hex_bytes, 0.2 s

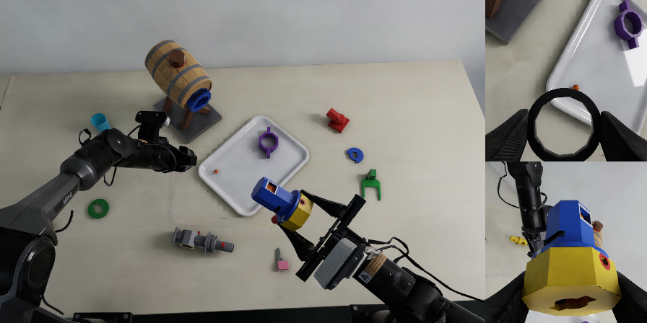R 89 572 186, -75 6 66, 56 -48 68, 62. L -145 733 368, 44 83 35, 89 -35 -30, 59. Camera 857, 0 90 44, 100 0 0

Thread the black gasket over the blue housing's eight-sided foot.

8058038048008008008118138F179276A80B78A89F
